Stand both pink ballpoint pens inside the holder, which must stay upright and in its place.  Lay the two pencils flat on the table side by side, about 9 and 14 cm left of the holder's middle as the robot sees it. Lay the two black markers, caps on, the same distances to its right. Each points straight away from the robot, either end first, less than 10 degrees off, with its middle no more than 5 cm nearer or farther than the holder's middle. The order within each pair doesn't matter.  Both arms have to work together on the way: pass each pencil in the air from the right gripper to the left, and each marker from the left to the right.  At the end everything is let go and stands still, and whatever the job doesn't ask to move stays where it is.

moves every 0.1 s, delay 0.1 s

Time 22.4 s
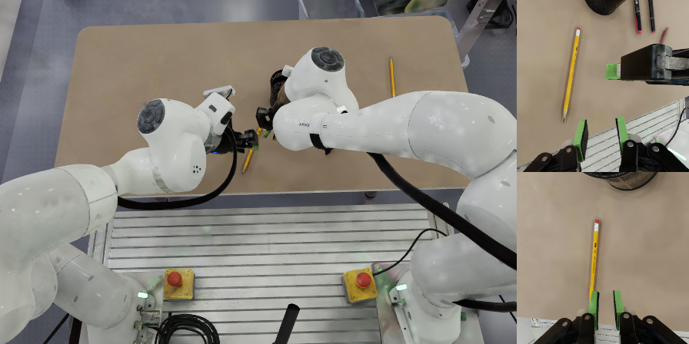C566 R503760392471596504594529480016e592645311 L490751378549584524587450497033e401645279

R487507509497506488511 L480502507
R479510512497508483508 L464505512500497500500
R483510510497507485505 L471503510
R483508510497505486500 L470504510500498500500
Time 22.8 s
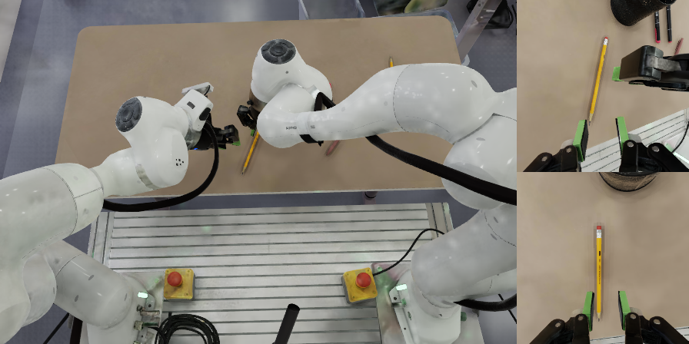C566 R496765394492600501595508470028e589650326 L477753382548584526587450500033e398645277

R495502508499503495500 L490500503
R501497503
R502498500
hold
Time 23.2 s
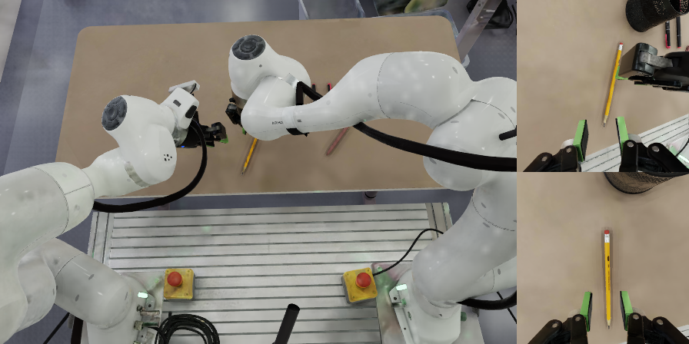C566 R493766397500600500594500467032e585655335 L472754384548584527587450502033e397645276

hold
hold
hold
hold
